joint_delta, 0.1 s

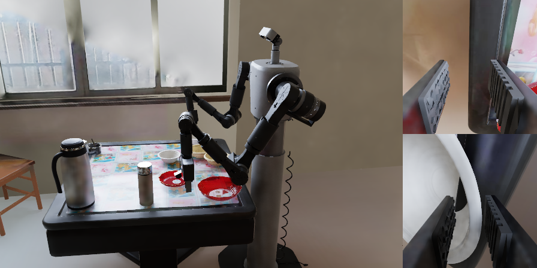R joints -84 69 129 -103 41 139 -31, 371 -497 57, -12 46 -88, 21 -86 -47, 23. L joints -118 -97 97 -109 4 139 -7, 480 434 145, -3 1 -100, 2 -100 -1, 30. Camera 567 1775 878, -10 -93 -34, -99 11 0

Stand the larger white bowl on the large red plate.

R490497506493514494520499 L500500500500500500500499
